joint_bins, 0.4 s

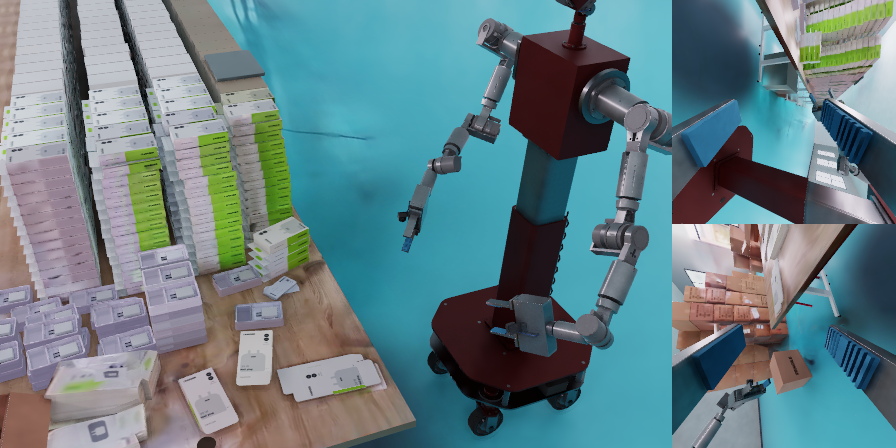R joints 120 -105 46 46 35 -12 -122, 485 28 149, 62 68 -38, -17 -36 -92, 74. L joints -115 -61 96 -19 -106 83 44, 400 397 125, 40 -84 -36, 7 -37 93, 74. Torso joints 252. Base. Head 0 43. Camera 1268 1497 1339, -29 -77 -56, -94 35 0

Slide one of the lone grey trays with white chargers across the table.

129 124 126 127 125 131 142 255 127 131 128 129 126 136 122 255 114 128 128 128 128 128
